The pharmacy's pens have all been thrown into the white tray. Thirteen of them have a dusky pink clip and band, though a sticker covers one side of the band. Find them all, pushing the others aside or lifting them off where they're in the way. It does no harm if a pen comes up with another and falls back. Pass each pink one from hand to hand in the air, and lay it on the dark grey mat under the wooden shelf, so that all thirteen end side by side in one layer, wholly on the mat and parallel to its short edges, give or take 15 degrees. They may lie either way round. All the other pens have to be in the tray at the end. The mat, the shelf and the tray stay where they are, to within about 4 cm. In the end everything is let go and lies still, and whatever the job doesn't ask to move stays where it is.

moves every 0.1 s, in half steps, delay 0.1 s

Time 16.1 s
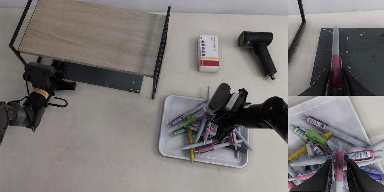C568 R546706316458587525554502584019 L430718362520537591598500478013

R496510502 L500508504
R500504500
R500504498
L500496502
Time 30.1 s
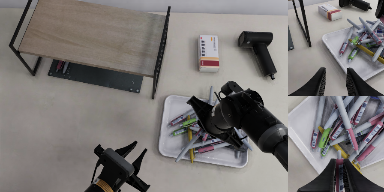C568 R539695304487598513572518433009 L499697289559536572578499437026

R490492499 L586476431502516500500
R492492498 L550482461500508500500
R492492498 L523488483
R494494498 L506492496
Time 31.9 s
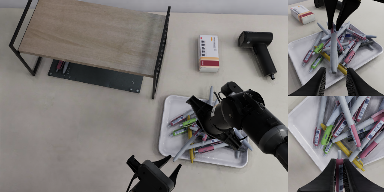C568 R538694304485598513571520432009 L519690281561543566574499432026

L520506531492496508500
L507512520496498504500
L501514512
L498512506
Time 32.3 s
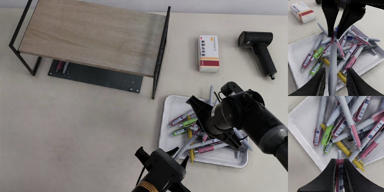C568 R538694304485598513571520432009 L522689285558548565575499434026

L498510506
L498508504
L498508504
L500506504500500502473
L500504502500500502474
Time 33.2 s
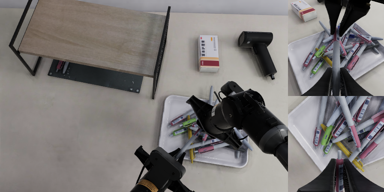C568 R538694304485598514571520432009 L522691286558549566575499434009

R498500498500502500514
R498500498500502500511
R500500498500502500508
hold
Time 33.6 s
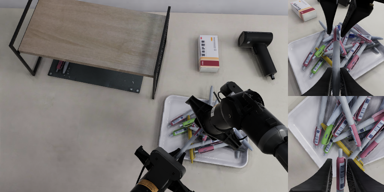C568 R537694304485598514571520432019 L522691286557549565575499434009

hold
hold
R508476498 L478510495500498502491
R514450495500498498500 L455522488500494502491
R516454501498494496500 L415522519498484502491
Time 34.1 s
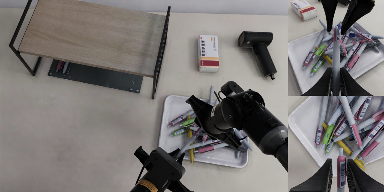C568 R537692304485598514570521432019 L521692286557550565576500435009

R520472507498490494500 L389512552498472502491
R525500517495484490500 L374504577498468502491
R525514523497480488500 L364502587498466502491
R525526527495478484500 L363508588500468500491
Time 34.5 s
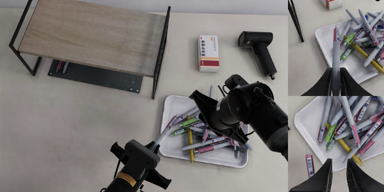C568 R539686305485598513573520435019 L503696293546553571584500446009

R527532527495478484500 L364514583502472500491
R528532529495478484500 L368520579504476498491
R528532529495478484500 L370522579508480496491
R528532529495476484500 L370526579510482495491
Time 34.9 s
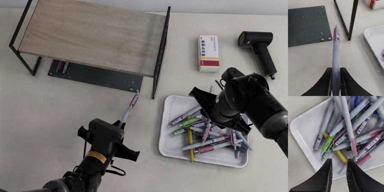C568 R542690310490599511581515443019 L480699308532554578592501461009

R528532529495478484500 L372532577510484495491
R527530527495478484500 L376532577512486495491
R525528525495480486500 L378532577512488493491
R525526521495482486500 L388532580512488493491
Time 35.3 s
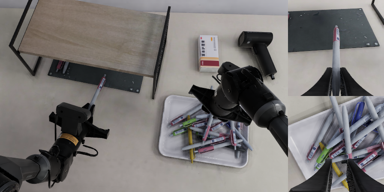C568 R544694314494599509586510451019 L461704321525550583596501470009

R523524519495482488500 L398530586514490493491
R523522517495484488500 L421524598516492493491
R521520517495486490500 L438522606518494493491
R519518515497488490500 L467518600516496493491
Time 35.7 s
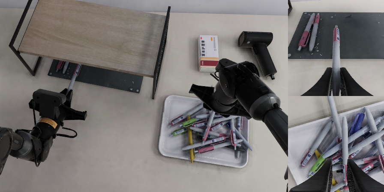C568 R546697317498600508591505458019 L442711335519546587598501478009

R519518513497488490500 L489516591516498495491
R516514507498490492500 L499506556512500495491
R512510505498494494500 L501500526506500498491
R510508503498496496500 L502496506
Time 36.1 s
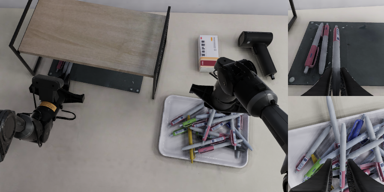C568 R548699319501600507593502462019 L438715351519539590598500479009

R510508503 L500494502
R510508501498496496500 L500494502
R510508501 L500496502
R508506502 L500496502
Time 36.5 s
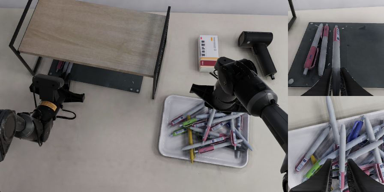C568 R548699319501600507593502463019 L438715351519539590598500479009

R506504500 L500496500
hold
hold
hold
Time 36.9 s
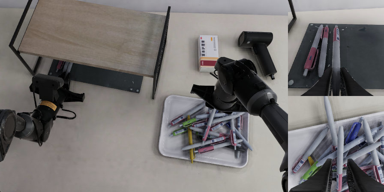C568 R549700319502600507593501464019 L438715351519538591598500479009

hold
hold
R500518500 L503504518
R502536502 L504508536
R502552502502502498500 L507516552496500500491
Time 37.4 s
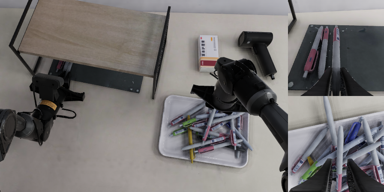C568 R549701319502600506593500464019 L438714353519537591598499479009

R502562502 L507524556492500502491
R500554504 L506530540492500502491
R498544504 L505532524494500502491
R498526502 L504526508
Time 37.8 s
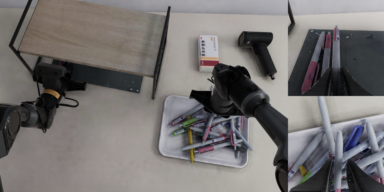C568 R550709320504600506594499465019 L438717361519537591598500480009

R500514500 L506516502
R500508498 L506508500
R500506498 L506504502
R500504498 L506504500
